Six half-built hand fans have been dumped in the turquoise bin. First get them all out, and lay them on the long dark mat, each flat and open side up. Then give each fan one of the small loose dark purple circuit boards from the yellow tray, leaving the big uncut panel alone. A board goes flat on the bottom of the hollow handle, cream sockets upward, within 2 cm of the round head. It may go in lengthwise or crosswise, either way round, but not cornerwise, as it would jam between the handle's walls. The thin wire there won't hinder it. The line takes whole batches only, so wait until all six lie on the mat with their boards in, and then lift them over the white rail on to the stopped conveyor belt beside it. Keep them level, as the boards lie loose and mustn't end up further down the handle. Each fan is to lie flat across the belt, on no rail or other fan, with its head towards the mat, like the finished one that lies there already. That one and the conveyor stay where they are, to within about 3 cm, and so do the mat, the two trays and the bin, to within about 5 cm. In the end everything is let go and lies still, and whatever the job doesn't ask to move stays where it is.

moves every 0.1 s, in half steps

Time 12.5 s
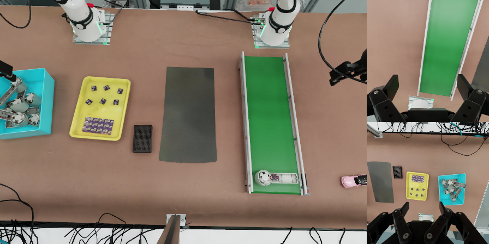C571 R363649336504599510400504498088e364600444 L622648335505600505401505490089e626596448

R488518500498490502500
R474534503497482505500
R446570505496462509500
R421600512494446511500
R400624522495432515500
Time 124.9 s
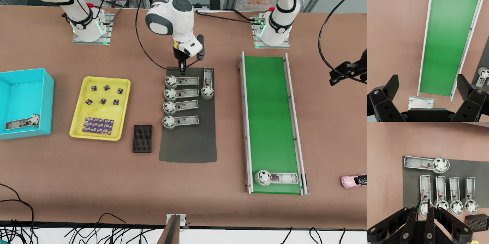C571 R499733397502599488498488401022e402609448 L622648335505600505401505490089e626596448

R367388479507552495500
R327444473507570493500
R304482470507580493500
R298500471506584491500
R307504473506586487500
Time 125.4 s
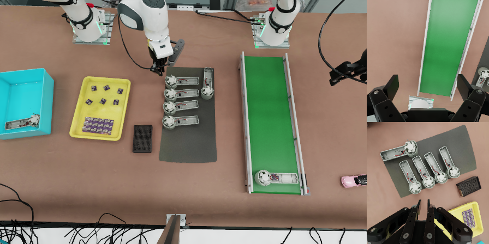C571 R474723388500599488461489409022e388599456 L622648335505600505401505490089e626596448

R311500474503588485500
R316496476501588484500
R318494475501588484500
R320492477500588482500
R324492476500588482500
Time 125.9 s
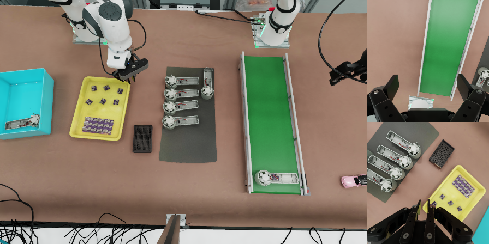C571 R437723377499599488415493448022e375595463 L622648335505600505401505490089e626596448

R325494474500588482500
R327494473500588482533
R331496472500588480533
R333496472498588480531
R335498472498586480516
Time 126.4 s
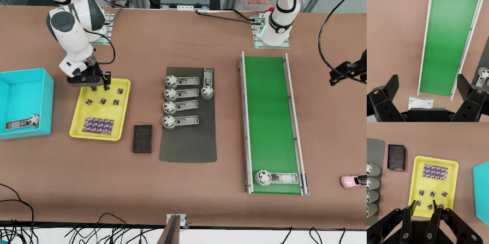C571 R403723367499599487400499501053e367594468 L622648335505600505401505490089e626596448

R338498473498586480500
R339498471498588480500
R341498468498588480500
R344498466496588480500
R345498459496588480500
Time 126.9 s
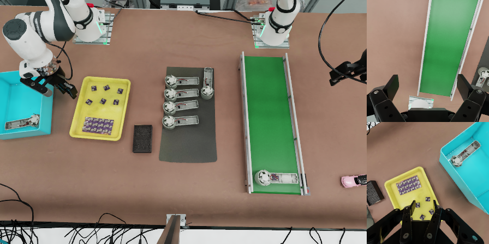C571 R370723359499599486415507553055e363594467 L622648335505600505401505490089e626596448

R346498453496588482500
R344502445498588482500
R341508440498588482500
R340518436500582482500
R338524436501578484500
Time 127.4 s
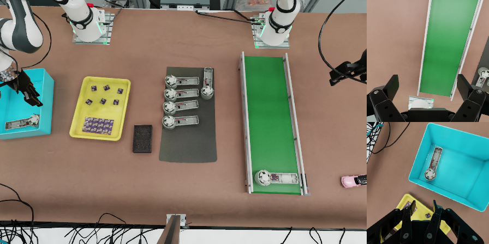C571 R339721351500599484456515588055e360595460 L622648335505600505401505490089e626596448

R340540436502562487500
R343554437502548489500
R360576442502528491500
R373592446503514493500
R414604458501504496500
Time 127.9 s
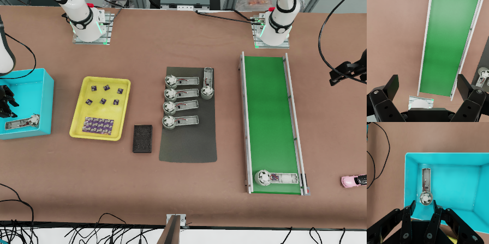C571 R311731343500599485481515597055e357602442 L622648335505600505401505490089e626596448

R449610469e473558405
R481590477e478544433
R498570482495498497500
R501536485495498495500
R498510488493498495500
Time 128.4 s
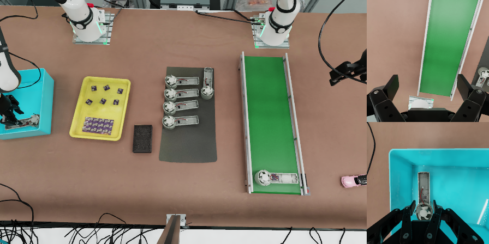C571 R308747341500599487481513597055e354609430 L622648335505600505401505490089e626596448

R496496491493498495500
R495494493493498497500
R497496495493498497500
R497496496495498497500
R497496496495498497500
R499496496495498497500
R499498496495498497500
R499498496495498497500
R499498496495498497500
R499498496495498497500
R499498496495498497500
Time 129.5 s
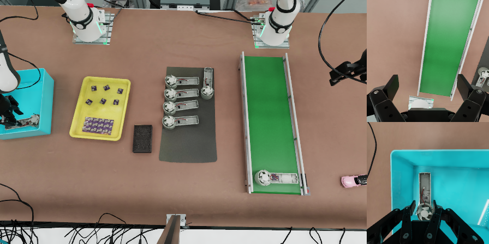C571 R307746340500599486481513597055e353609430 L622648335505600505401505490089e626596448

R498498498495498497500
R498498498
hold
hold
hold
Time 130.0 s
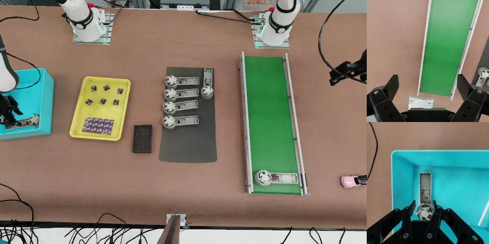C571 R307746340501599485481515597055e353609430 L622648335505600505401505490089e626596448

hold
R498516500497498496511
R498532500495498493511
R496548501497498495510
R494562501
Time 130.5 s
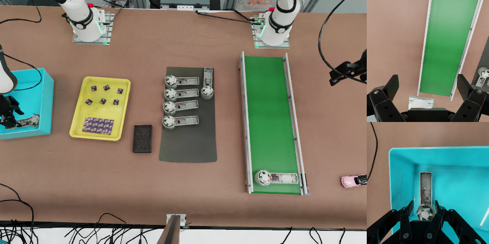C571 R308748339504598482480518596066e352610429 L622648335505600505401505490089e626596448

R496560499
R500552492
R500540488
R500530488
R496520491
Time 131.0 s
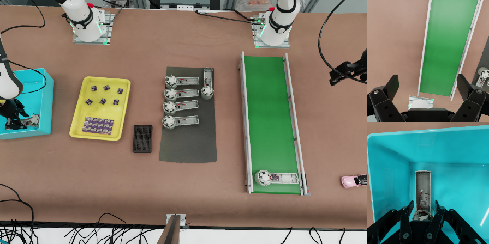C571 R308756339505598483480518596066e350614425 L622648335505600505401505490089e626596448

R496512493
R495508495500500498460
R497506495500500498460
R497506496500500500460
R497506496500500500460
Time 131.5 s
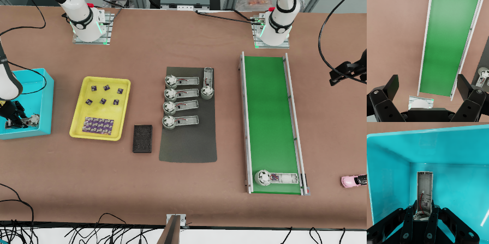C571 R307757339505598482480518596043e350615424 L622648335505600505401505490089e626596448

R500506498500500500460
R500506498500500500460
R500506498500500500460
R500506498
R500506498
R500506498
R500506498
R500488498
R500468498
R500436498
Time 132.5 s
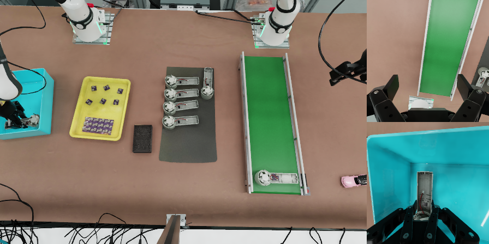C571 R307757338505598482480519596043e350614425 L622648335505600505401505490089e626596448

R500406502
R502366510
R504334518
R509332523
R511344526506502499490
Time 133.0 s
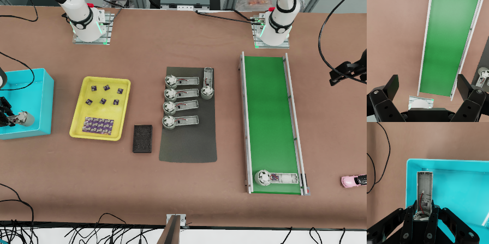C571 R306739335505598480479521595043e352608432 L622648335505600505401505490089e626596448

R512382528506504501490
R508416531508504500490
R504454530509504502490
R504476528509504502490
R501488526509504502490
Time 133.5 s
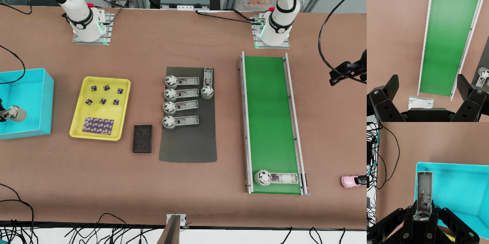C571 R307724335507597479478522595043e353603441 L622648335505600505401505490089e626596448

R501490526509504502490
R501490526509504502490
R501490526509504502490
R501490526509504502490
R502488522507504503490
R505488517
R506488511
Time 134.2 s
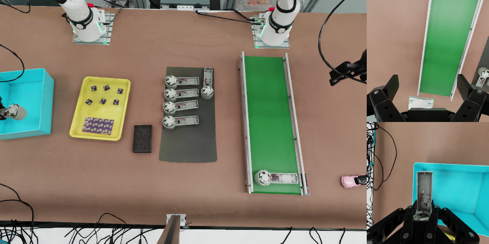C571 R307723337505598482479519596042e354602441 L622648335505600505401505490089e626596448

R504492511
R504496511
R504496511
R504496511
R504496511
R504496511
R504496509
R504496507
